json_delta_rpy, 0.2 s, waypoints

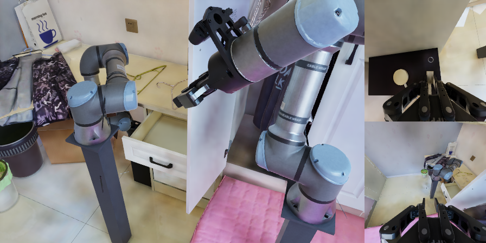R -242 -83 628, 12 70 -71, 99 -17 0, 30. L 469 546 -386, 11 -25 -96, -99 9 -13, 20. Camera -686 -273 974, 70 30 -65, 40 -92 0

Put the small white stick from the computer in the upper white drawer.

{"right": {"grip": 0.34}, "left": {"position": {"x": -8.0, "y": 5.1, "z": 19.0}, "rotation": {"roll": 2.0, "pitch": -5.7, "yaw": 1.4}, "grip": 0.00}}
